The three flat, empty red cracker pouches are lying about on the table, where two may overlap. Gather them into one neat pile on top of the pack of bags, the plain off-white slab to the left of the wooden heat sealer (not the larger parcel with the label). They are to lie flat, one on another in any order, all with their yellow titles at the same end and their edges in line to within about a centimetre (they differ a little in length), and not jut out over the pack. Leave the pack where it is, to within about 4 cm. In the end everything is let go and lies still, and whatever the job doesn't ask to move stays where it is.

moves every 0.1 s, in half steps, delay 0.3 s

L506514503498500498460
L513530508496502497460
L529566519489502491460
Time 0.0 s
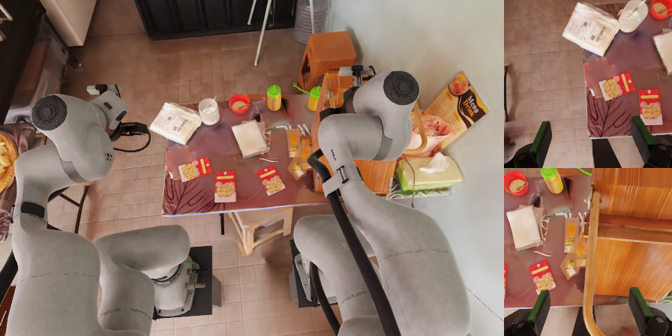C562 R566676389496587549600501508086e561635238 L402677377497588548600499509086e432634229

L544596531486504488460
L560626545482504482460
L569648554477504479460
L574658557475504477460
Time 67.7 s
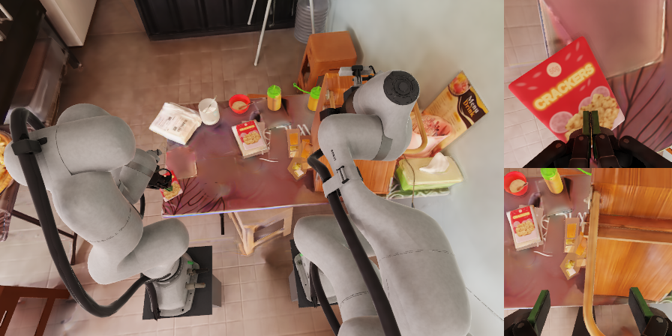C562 R566676389496587549600501508086e561635238 L408775373533594505594466506000e413613321

hold
hold
hold
hold
hold
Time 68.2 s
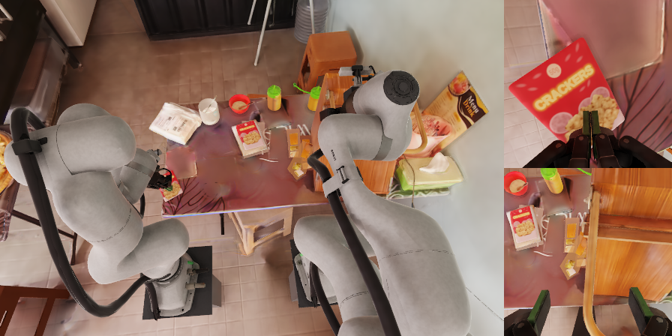C562 R566676389496587549600501508086e561635238 L408775373533594505594467506000e413613321

L500508500
L500512500
L500518500
L500520500
L500522500
L494524501
L488526500
L482528498
L479530497
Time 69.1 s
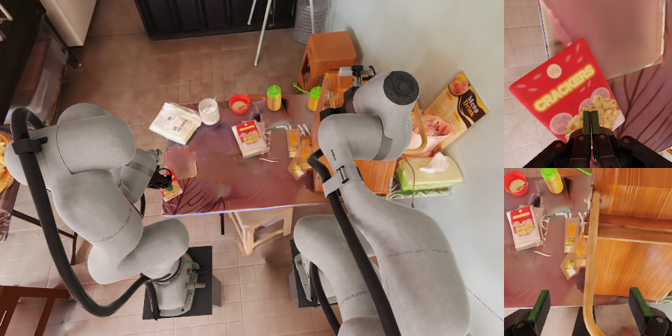C562 R566676389496587549600501508086e561635238 L408775373533594506594466507000e413614322

L481530496
L485528494
L487528492
L487528492
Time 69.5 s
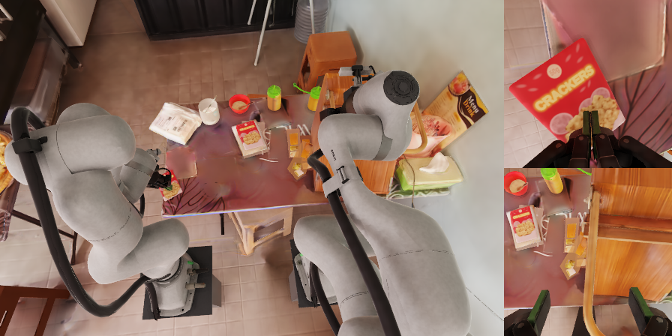C562 R566676389496587549600501508086e561635238 L407775374533594506594466506000e413614322

L500500500500500500500
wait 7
L500492500
L500482500
L500468500
L502454498
L487456494500494488530
L472462487503490477530
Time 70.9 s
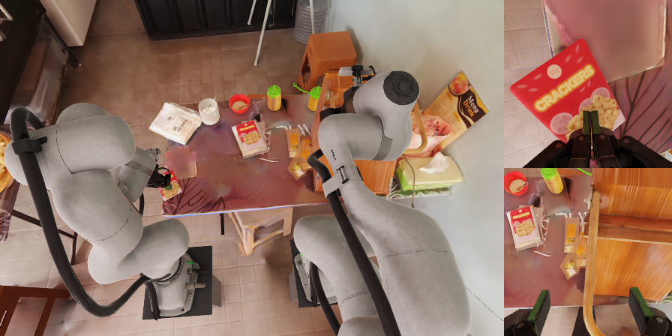C562 R566676389496587549600501508086e561635238 L406774375533594506594467506000e413613321

L435468482506480451527
L403472484509474430517
L378478491519466409508
L365492497523460396500
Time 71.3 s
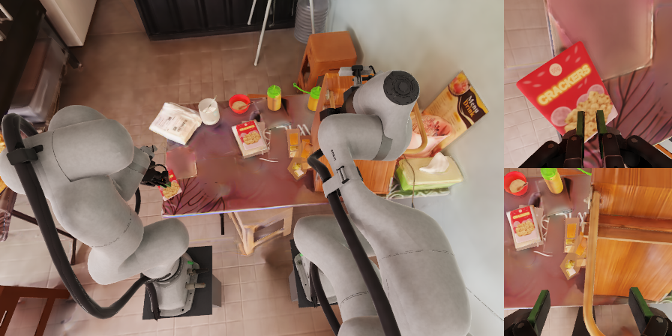C562 R566676389496587549600501508086e561635238 L405769374539592507592461509017e412612317

L400528507532458391500
L440564516541456392500
L481586527544460402500
L506590531543466414500
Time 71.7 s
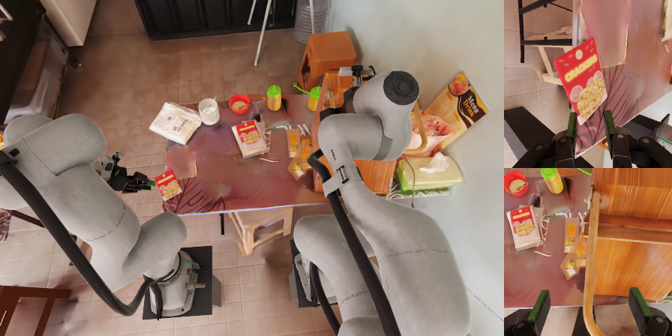C562 R566676389496587549600501508086e561635238 L390761370571566523563425519030e396618319

L523576537536478433500
L527558539532488450500
L517534536522494471500
L504518530516496484500
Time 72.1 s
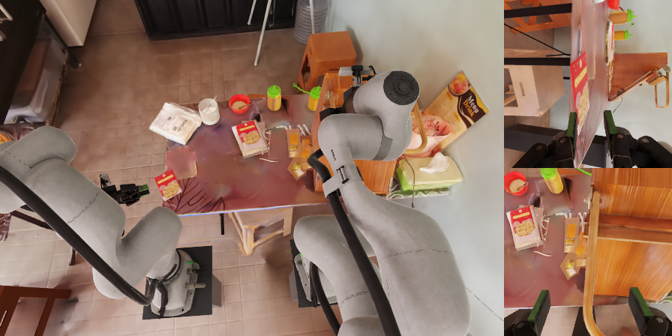C562 R566676389496587549600501508086e561635238 L387769370586521547517402512030e368641326

L493506523511496495500
L490498515508494499500
L491496511506494499500
L493498509506494499500
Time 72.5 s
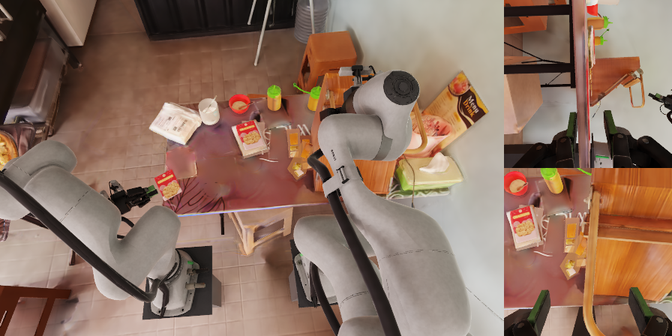C562 R566676389496587549600501508086e561635238 L391775373587502549500400504030e358658328

L495498507506496499500
L499502506
L501504504
L502504502
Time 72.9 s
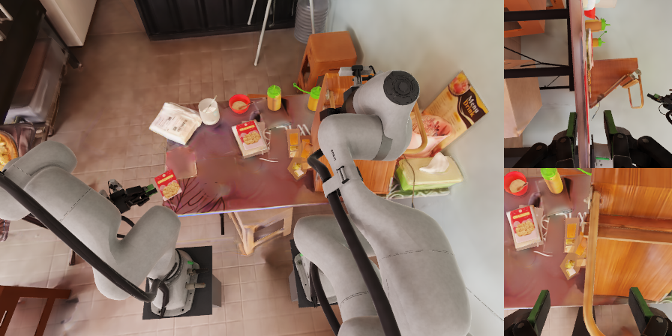C562 R566676389496587549600501508086e561635238 L390775374586501551500400501030e358659328

hold
hold
hold
hold
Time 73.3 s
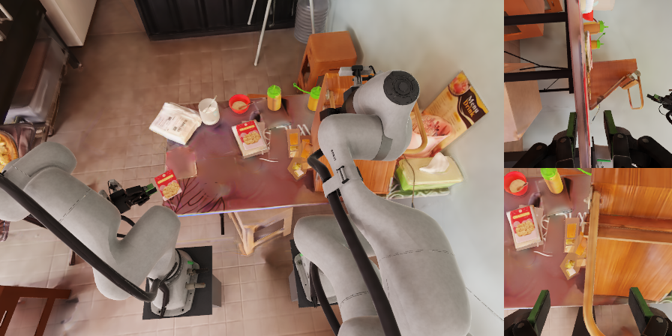C562 R566676389496587549600501508086e561635238 L390775375586500551500400500030e357659328

hold
L511500507498494500500
L524500515498490500500
L537500519498486500492
L547502520498486500492
L538504511496490502494
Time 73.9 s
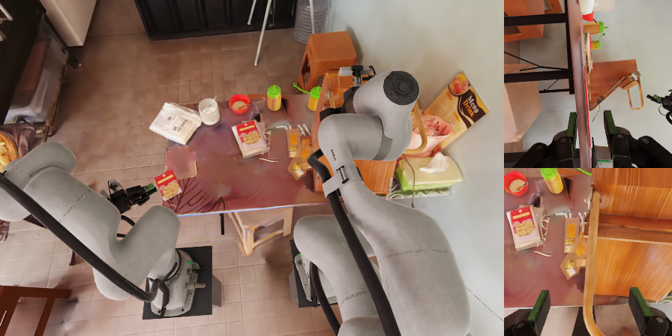C562 R566676389496587549600501508086e561635238 L390775375585499552499400499030e357660328

L527504505497494504500
L514506498495498507478
L508506497495498507478
L508506497495500507481
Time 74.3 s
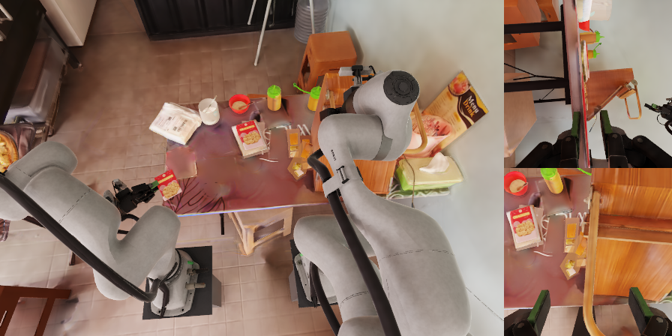C562 R566676389496587549600501508086e561635238 L395774379582496558496400498022e357660329

L508504497495500507491
L508502497497500506500
L506498497
L502480500497500506500
